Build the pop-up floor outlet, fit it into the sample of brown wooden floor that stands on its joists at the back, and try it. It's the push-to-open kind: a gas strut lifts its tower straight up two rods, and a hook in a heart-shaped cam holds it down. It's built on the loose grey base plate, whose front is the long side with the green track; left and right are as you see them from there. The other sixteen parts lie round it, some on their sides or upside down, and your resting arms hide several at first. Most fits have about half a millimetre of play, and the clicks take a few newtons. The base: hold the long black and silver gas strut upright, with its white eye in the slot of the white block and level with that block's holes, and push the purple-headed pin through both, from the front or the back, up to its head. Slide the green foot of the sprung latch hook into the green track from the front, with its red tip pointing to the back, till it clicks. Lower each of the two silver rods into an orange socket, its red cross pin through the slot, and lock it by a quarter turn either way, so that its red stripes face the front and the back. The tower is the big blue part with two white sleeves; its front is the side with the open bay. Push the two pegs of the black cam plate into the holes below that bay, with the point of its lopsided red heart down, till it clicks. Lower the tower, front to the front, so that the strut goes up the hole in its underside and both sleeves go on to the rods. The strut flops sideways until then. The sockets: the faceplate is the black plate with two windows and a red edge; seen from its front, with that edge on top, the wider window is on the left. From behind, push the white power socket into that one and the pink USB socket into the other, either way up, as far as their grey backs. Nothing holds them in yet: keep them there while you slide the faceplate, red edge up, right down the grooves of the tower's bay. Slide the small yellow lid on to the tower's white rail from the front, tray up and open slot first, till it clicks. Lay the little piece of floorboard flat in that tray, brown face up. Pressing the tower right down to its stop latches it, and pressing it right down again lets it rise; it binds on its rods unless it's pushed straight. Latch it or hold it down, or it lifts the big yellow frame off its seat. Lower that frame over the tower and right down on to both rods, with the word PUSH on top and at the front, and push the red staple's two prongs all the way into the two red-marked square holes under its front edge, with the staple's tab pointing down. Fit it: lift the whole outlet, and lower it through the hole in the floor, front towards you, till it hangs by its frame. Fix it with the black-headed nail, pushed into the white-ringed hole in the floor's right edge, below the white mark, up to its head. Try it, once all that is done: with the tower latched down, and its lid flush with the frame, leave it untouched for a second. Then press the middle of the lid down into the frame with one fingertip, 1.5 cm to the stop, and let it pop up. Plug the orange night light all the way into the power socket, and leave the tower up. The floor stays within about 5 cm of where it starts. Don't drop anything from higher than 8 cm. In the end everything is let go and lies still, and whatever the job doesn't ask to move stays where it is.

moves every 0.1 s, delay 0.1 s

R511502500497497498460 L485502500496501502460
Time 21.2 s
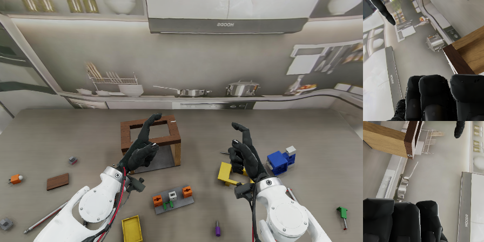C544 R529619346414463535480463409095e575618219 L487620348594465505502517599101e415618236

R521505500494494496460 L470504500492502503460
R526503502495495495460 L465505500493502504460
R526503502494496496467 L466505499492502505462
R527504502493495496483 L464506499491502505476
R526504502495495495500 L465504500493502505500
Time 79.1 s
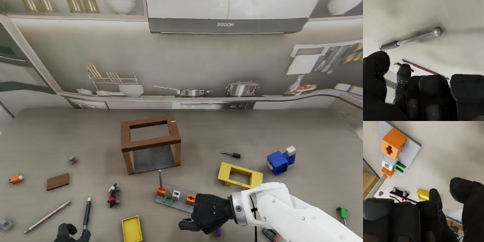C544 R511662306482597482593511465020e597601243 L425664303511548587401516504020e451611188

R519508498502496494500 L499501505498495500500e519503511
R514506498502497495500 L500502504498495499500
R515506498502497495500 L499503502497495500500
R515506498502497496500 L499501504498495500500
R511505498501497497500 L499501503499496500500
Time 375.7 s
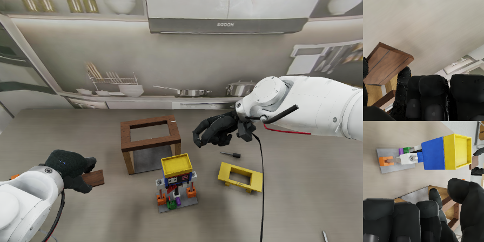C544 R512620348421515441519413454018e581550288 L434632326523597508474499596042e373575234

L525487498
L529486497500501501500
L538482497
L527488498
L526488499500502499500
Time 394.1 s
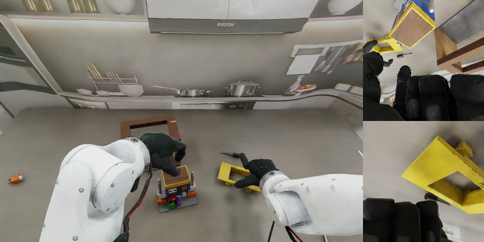C544 R559666349469594515469505405088e596561277 L496617327561578486501516599029e450623234

R500507500
R501508499
R500505499
R501505500
R500506500
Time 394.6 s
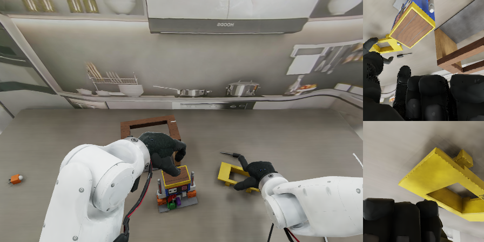C544 R559669349469594514469504405088e595563277 L496617327561578486501516599029e450623234

R501506500
R500503500
hold
hold
hold
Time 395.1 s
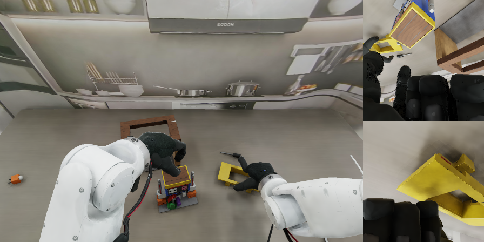C544 R559670349469594514469504405088e595565277 L496617327561578486501516599029e450623234

R499500500500499501474
R499500500500499501474
R502500500500500500492
R502502498
R502502498
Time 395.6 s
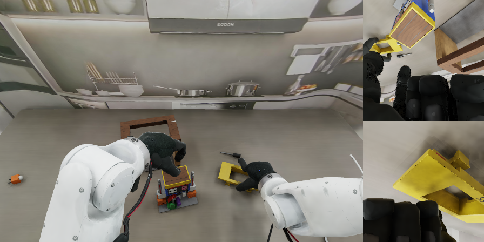C544 R558670350468593515470505405068e595564277 L496617327561578486501516599029e450623234

R502502498
R502502498499500499506
R502502498
R502502498
R502502498
R502502498
R501502498
R501502498
R501502498
R501502498
R501502498
R501502498
R501502498
R501502498
R501493498 L492489496507503502489
R501484498 L484478493515505505489
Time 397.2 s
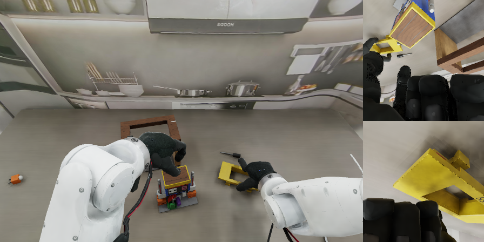C544 R559670348469594513470503405068e595563277 L495615327560579488503512599025e447623233

R494473503501499501500 L479476492518505506500
R486465508502498502500 L480479491517505507500
R479464510503496502500 L484485493515505507500
R476466511503495502500 L489489494514506506500
R480475509503496502500 L492495496509504505500
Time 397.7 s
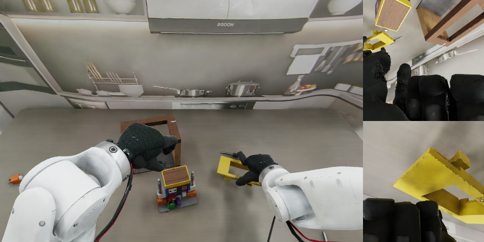C544 R554657350467594512473503404068e597555277 L488604323552585508515482597019e437623227

R479475508503495502500 L494498496509505505500
R474471507502494502500 L496496496512507505500
R477474508502495502500 L495499496509505505500
R476475507503495502500e501493499 L496502495509506505500
R473473505503494502500e501492499 L498502494511508506500
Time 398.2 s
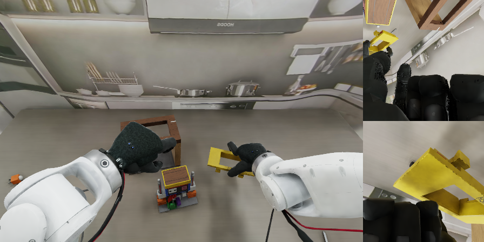C544 R544648351465593511481504402068e597549277 L488601322548586518526466590019e427622222

R476474506503495503500 L497505494507506505500
R476475505502495502500 L498506493507507505500
R471473503502493501500 L499507492510509506500
R473475503503494502500 L498509493507507505500
R474475502502494502500 L498514492506508505500e474489492
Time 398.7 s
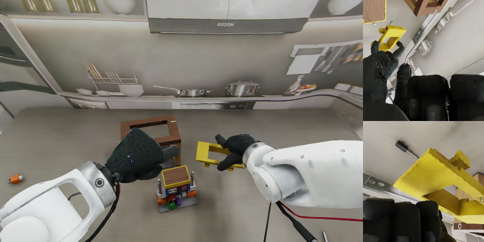C544 R533637352462592509489505401068e596545278 L488603318545586526542455579019e416619218

R471474499502492501500 L499515490508511506500e469486493
R474476500503493501500 L498515491506508506500
R473478497502493501500 L498517491505509505500
R469477494501492501500 L499520488507512505500
R473478496502493501500e498494501 L497519491505508506500
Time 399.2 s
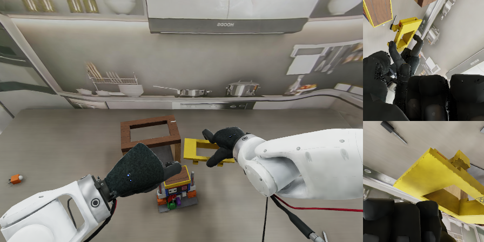C544 R522629349462592504501505400068e593540279 L489609313544585530559448562019e405613215

R474480494502492500500e498495500 L496522489503509506500
R470480489501491500500 L498525486505513506500
R473482491501492501500 L496524489503510505500
R474485489501492500500 L496526488502510505500
R471488483500490499500 L495531486503513506500
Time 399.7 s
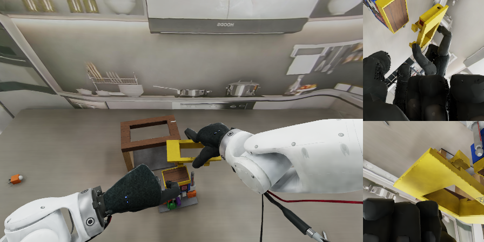C544 R511624343463593499513504401068e591536280 L488619307543586528573449546019e396607216

R474489485501491499500 L495527489502511505500
R484492493501495500500 L496518495501506504500
R490496496501497500500 L498513498501504503500
R490497496501497500500 L498513497500504502500
R489498495501496500500 L497513497500505502500
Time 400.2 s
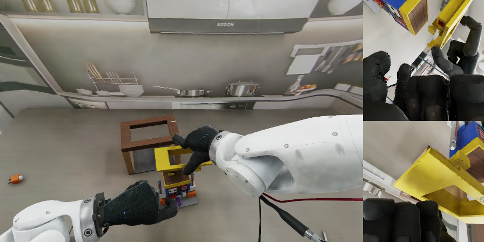C544 R504623338465594495522503403068e588534281 L487628304542588524581452534019e392604218

R490499495501496500500 L497513498501505503500
R490499494501497500500 L497513499501504503500
R490500494501497500500 L498513498500504502500
R490499494500496500500 L498513497500504502500
R493501497 L497517497501506503500
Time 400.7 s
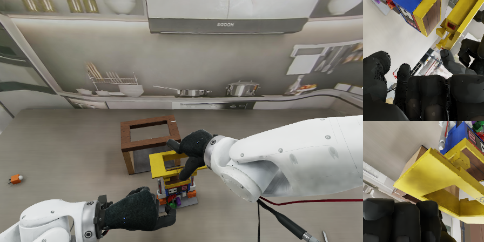C544 R501624335467594493527502404068e586535283 L487634302541589521585454527019e391603221

R495503500 L497519497501506503500
R497503501 L497517498500505503500
R497501501 L497513498500504502500
R497500502 L497511499500504502500
R496500502 L498510499500503502500
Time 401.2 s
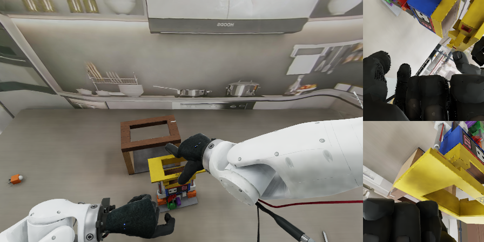C544 R500627334467594492528501404068e586536283 L486642300540590518588457519019e390603224

R496499501 L498508500500502502500
R496499501e502505500 L498508499500503502500
R497499502e502505500 L498508499501503501500
R497498502 L498508499500502501500
R496495502 L499505499
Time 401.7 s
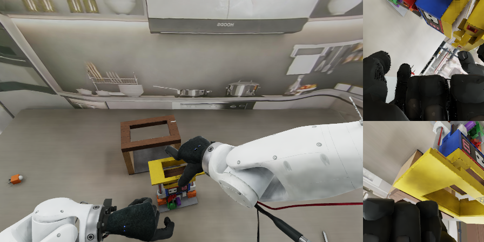C544 R501629334468594492528501404068e586538284 L485645300539590516590458515019e391603226

R496495502
R496494502
R496494502
R497496502
R498498501
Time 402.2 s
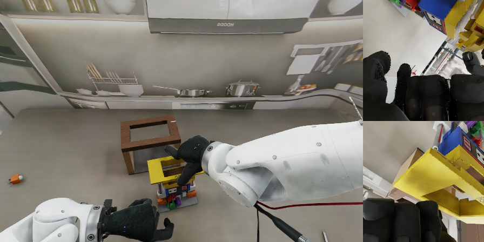C544 R500628334467594492528502404068e586538284 L485646300539591516590459515019e391604227

hold
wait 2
R500502498501500500500
R500504496502500499500
R500509495
R500511496
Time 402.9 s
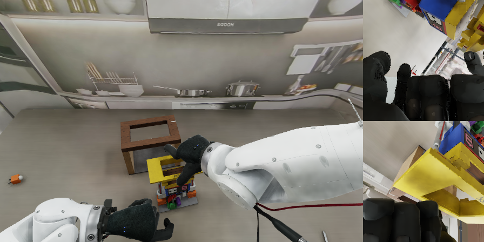C544 R499629334467594495528505404068e585538284 L485646300539591516590459515019e391604227

R501508498
R501507499
R501508499
R501507499
R501508499
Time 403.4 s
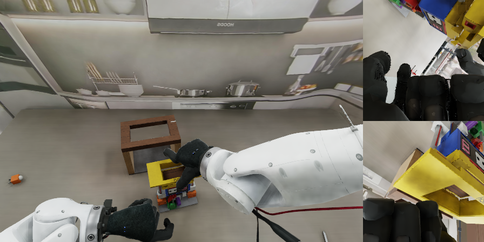C544 R499632334467594494528504404068e585540285 L485646300539591516590459515019e391604227

R500508500
R501507499
R501505498
R501503499
R501502499
